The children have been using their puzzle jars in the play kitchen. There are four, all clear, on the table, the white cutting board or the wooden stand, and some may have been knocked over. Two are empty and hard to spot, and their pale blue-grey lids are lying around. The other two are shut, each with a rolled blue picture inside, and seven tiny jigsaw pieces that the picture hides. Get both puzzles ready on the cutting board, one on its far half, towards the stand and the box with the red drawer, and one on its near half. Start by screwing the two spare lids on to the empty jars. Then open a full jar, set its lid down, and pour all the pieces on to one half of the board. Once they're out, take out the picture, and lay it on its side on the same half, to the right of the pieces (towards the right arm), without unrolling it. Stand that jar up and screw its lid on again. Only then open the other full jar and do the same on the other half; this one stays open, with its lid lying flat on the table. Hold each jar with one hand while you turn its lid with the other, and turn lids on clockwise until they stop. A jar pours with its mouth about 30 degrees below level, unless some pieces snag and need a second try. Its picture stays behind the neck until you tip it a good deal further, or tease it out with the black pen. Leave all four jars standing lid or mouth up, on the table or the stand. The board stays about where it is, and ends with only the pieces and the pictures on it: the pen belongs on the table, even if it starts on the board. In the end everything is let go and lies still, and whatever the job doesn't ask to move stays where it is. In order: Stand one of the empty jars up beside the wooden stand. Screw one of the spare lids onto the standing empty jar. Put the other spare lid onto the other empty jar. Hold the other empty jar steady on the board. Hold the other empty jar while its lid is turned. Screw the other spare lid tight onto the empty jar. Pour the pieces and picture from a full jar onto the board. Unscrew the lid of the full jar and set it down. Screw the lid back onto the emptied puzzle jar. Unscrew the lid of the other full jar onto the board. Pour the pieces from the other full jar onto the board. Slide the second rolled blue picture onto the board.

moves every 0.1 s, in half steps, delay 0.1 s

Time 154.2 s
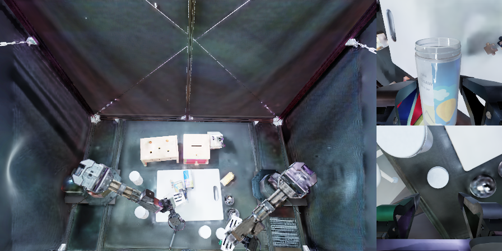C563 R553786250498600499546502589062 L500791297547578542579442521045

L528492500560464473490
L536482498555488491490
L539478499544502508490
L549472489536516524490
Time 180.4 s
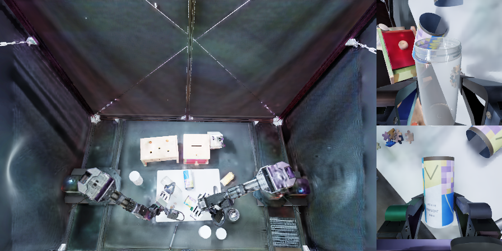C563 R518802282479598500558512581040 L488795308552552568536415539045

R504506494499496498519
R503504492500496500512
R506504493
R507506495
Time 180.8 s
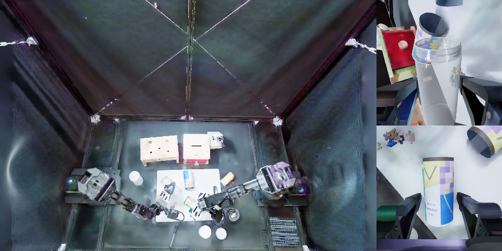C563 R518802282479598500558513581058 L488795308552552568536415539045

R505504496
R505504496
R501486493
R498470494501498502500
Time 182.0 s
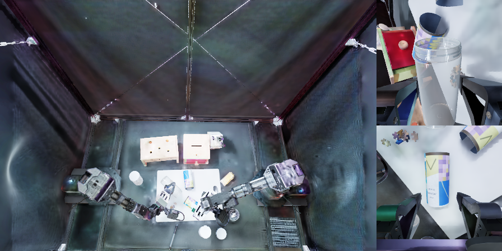C563 R521791282481598501557510581058 L488795308552552568536415539045

R491488495
R490490496
R493494499
R496496500
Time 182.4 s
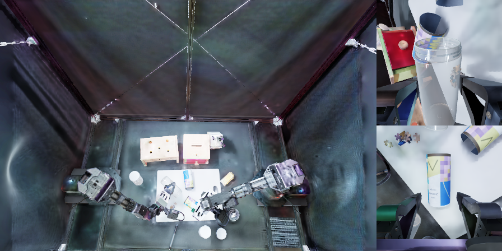C563 R520790281480598501557511582058 L488795308552552568536415539045

hold
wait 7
R497476499499500503500 L498494494490502502490
R497452499 L495488487481504506490
R497436499 L497476465457508511490
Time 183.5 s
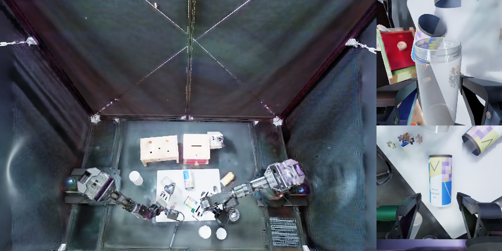C563 R520787281479598500557512582058 L488795306552555565537417541045

R500432500 L497470450437510515490
R501454502 L502470435421512517490
R500476500 L508470423413512514490
R502498499 L514470408410514506490
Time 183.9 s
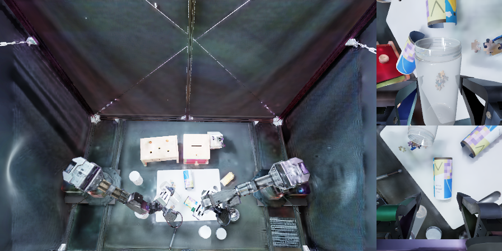C563 R520777281478598500557513582058 L487791297548580536551441562045

R503510501501500497500 L521468399409514500490
R503510501 L529468385417510477490
R503510501 L536468375424502457490
R503510501 L539478378430496444490
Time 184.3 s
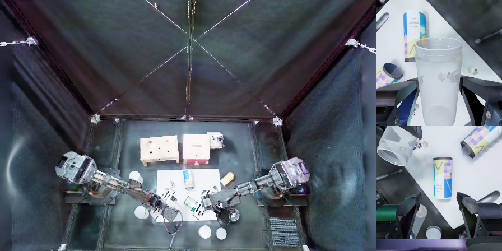C563 R520777281478598500557513581058 L490787279552585490557474578045

R503508501 L541488384437494439490
R503510501 L543492409441504446490
R503510501 L527496444458510465490
R503506501 L525492449458524465490
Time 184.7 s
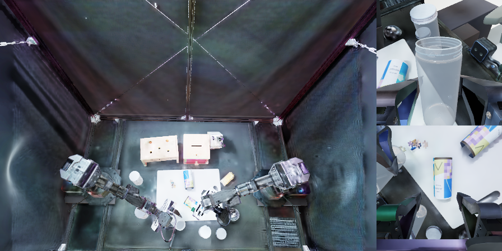C563 R520777281479598500557512582058 L497784260575555463551489586045

R502504499 L534496450455534464490
R503504501 L544492448449542458490
R504504500 L550502465458528461490
R502502499 L554506478466510464490
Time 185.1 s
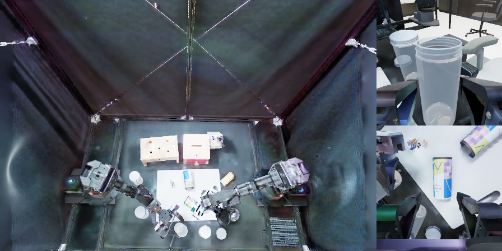C563 R520778281479598500557512582058 L502784250573526437566499576045

L539522489479500476490
L524530497490496485490
L514528503495496493490
L508520503498498494490
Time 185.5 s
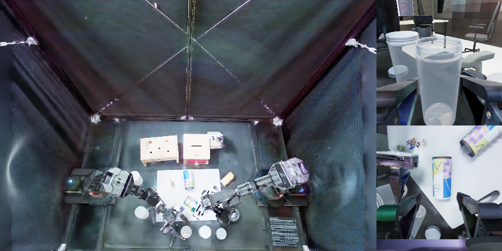C563 R520778281479598500557512582058 L508790248574510433567501574045

L504508505
L502506504
L500504504
L500506504
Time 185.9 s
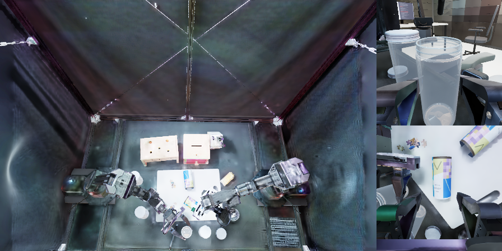C563 R520778281479598500557512582058 L508790248574507433567500574045

L500506504
L500506504
L500506504
L500506504
L499504503
L500504504
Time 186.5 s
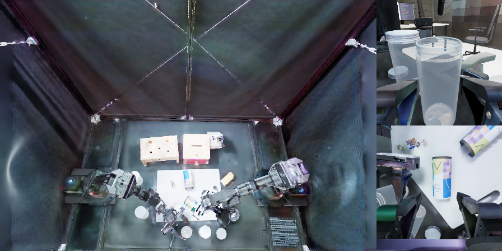C563 R520778281479598500557512582058 L508790248574507433567500574045

L500504504
L500504504
L500504504
L499504503
L499504503
L501502502
L501502502
L501504502
L501502502
L501502502
L501502502
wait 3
L501502502500498500518
L501502502500498500518
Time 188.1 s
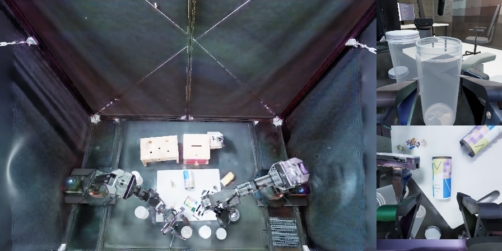C563 R520778281480598500557512582058 L509790248574507433567499574046

L498504501500500500516
L501486497
L504484498
L503488497
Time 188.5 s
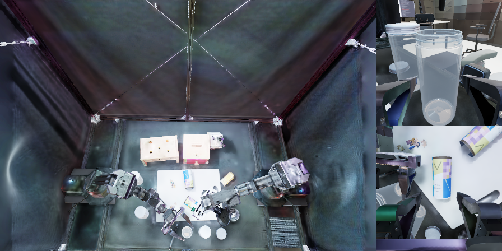C563 R520778281480598500557512582058 L508793249574509434567500575062

L501490497
L501486497
L500482500
L486470512
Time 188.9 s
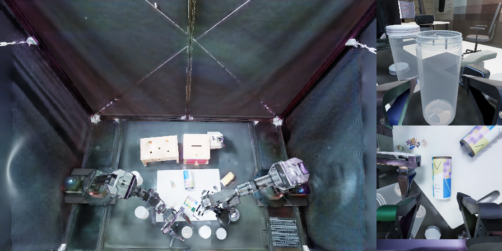C563 R520778281479598500557512582058 L508792249574508434567500575062

L468462528
L451468544
L444478553
L449476544
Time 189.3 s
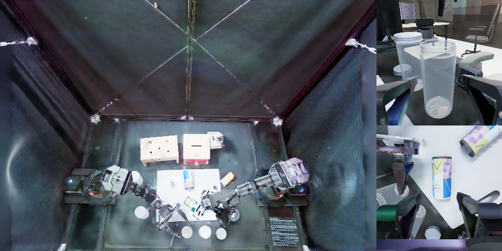C563 R520778281479598500557512582058 L502788254574508434567500574062

L460468534
L464448528
L461434527
L472450522
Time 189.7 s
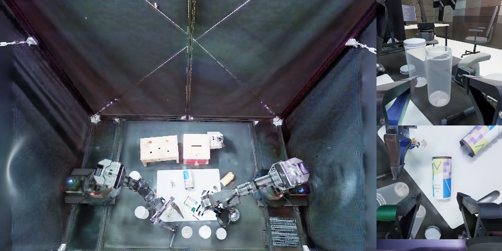C563 R520778281479598500557512582058 L495781260574507434567499574062

L483470516
L491494506
L496500502
hold
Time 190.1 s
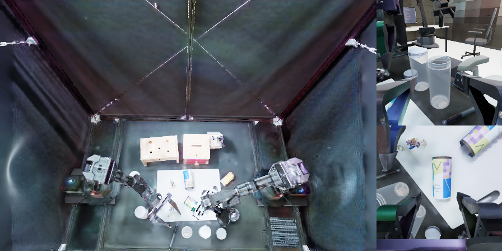C563 R520778281479598500557512582058 L493776263574507434567498574062

hold
hold
hold
hold
hold
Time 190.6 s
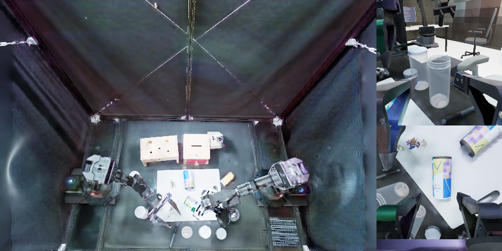C563 R520778281479598500557512582058 L492776263574507434567499575062

hold
hold
hold
hold
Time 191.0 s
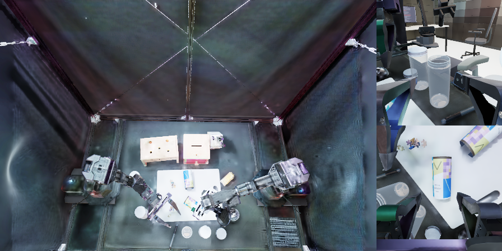C563 R520778281479598500557512582058 L492776263574507434567499575062

hold
hold
hold
hold
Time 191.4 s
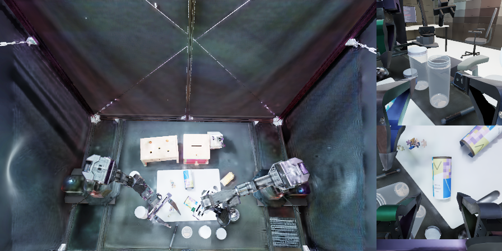C563 R520778281479598500557512582058 L492776263574507434567499575062

hold
hold
hold
hold
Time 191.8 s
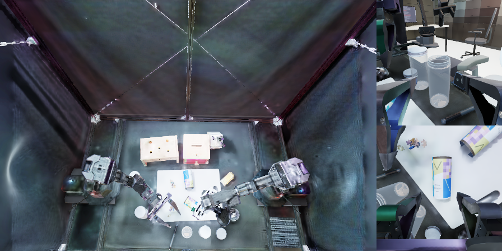C563 R520778281479598500557512582058 L492776263574507434567499575062

done
